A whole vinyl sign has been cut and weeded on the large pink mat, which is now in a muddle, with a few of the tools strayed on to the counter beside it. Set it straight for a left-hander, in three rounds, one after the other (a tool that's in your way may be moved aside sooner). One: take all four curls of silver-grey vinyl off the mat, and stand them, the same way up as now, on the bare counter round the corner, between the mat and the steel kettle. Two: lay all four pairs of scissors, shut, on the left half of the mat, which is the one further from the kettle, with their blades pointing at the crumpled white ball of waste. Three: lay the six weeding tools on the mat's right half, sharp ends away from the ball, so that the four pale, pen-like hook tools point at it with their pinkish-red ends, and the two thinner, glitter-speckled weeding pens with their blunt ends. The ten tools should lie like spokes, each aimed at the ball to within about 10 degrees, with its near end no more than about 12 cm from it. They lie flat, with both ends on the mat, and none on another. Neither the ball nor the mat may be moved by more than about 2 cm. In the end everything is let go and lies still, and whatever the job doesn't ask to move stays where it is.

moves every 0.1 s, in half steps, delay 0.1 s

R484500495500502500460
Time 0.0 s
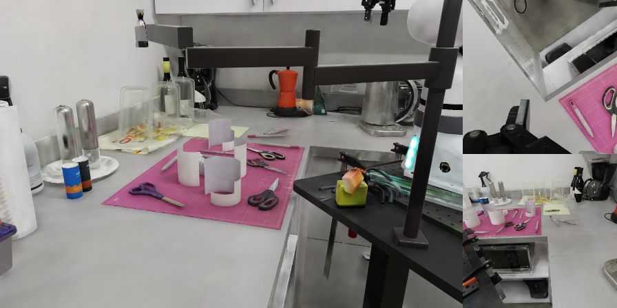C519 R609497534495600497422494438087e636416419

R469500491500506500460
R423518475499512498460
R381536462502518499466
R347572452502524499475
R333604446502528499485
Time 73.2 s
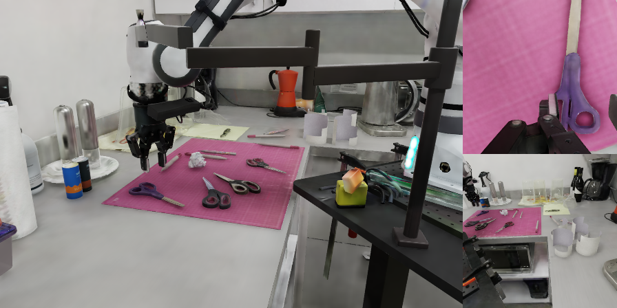C519 R452581464500600500434500425046e550451457

hold
hold
R502516499499504498500
R501532497499506498500
R499554498500506500500
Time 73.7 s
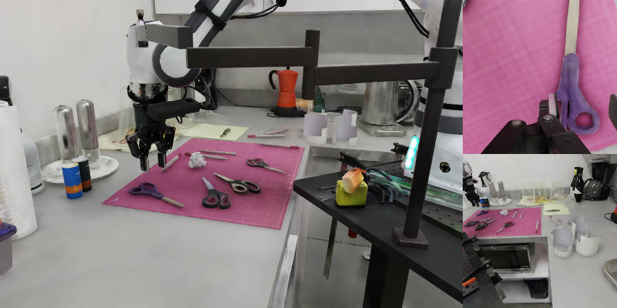C519 R452583463500600499433499426046e549452457

R497562499502508499500
R494562501502508499500
R493554504503508501500
R491542504503506501500
R491532504504506500500
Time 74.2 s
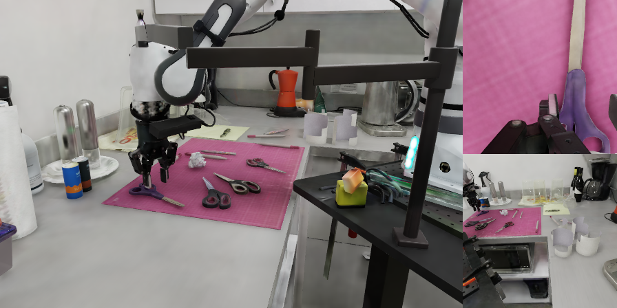C519 R453594463500600498432498427046e546457458

R492524506504506500500
R492520506504506500500
R494514505504504500500
R494514505504504500500
R495516504504504500500
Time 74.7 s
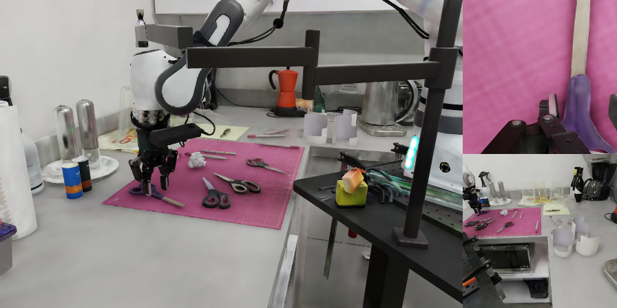C519 R452598463500600498432498427046e545461458

R495518504504504500500
R495514504504504500500
R494508505504504500500
R494502505504504500500
R494500505504504500500
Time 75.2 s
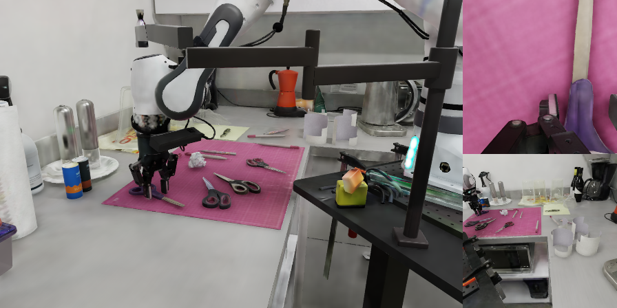C519 R452600463500600498432498427046e544462458

R495500504504504500500
R495500504504504500500
R497500504504504500500
hold
hold
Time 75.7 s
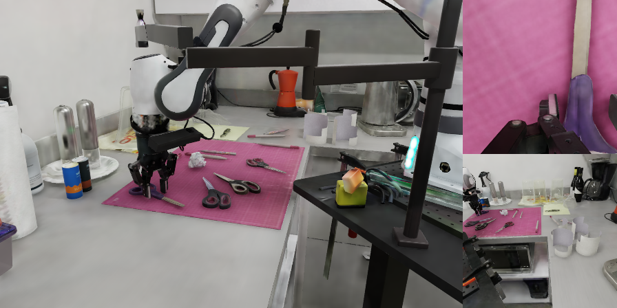C519 R452600463500600499430499428046e544462457

hold
hold
hold
hold
hold
R500500500500500500460
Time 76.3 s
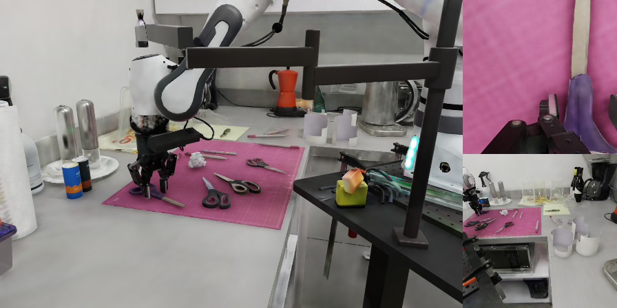C519 R451600463500600500430499429046e544462457

R500500500500500500460
R500500500500500500460
R500502500500500500466
R500500500500500500476
R500500500500500500477
